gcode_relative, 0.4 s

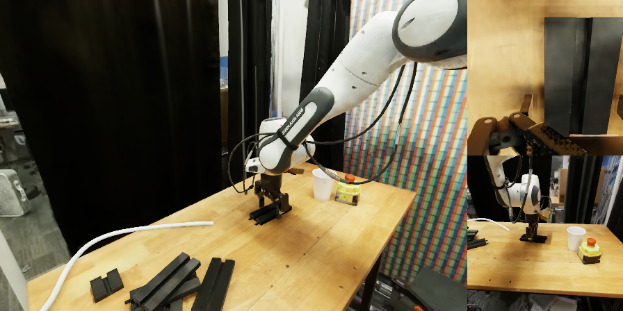R 606 -3 5, 0 0 -100, -100 -1 0, 84. Camera 85 488 494, 78 -51 -35, -56 -83 -4

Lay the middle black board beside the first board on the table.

G91 G1 X-11.0 Y49.0 Z69.2 A-0.2 B0.0 C2.5 S84.1
